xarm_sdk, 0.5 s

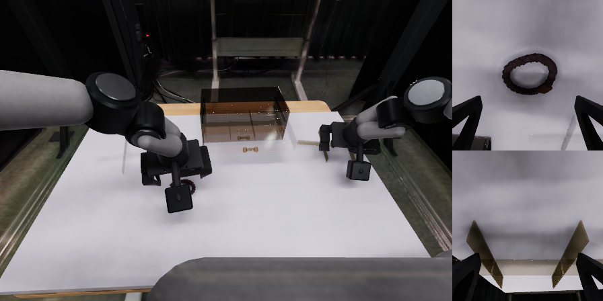R 494 -251 38, 41 -4 -91, 11 99 0, 90. L 368 161 71, 18 4 -98, -22 97 0, 89. Base. Camera 63 60 475, 69 0 -72, 0 -100 1
right.set_servo_cartesian([494.0, -251.1, 38.2, -180.0, 24.0, 173.9])
right.set_gripper_position(847)
left.set_servo_cartesian([367.8, 160.9, 70.9, -179.9, 10.4, -167.0])
left.set_gripper_position(842)
base.move(0.0, 0.0, 0.0)

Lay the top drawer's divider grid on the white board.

right.set_servo_cartesian([488.8, -254.0, 92.7, -179.7, 24.7, 173.8])
right.set_gripper_position(850)
left.set_servo_cartesian([361.6, 161.7, 41.6, -180.7, 10.3, -167.3])
left.set_gripper_position(850)
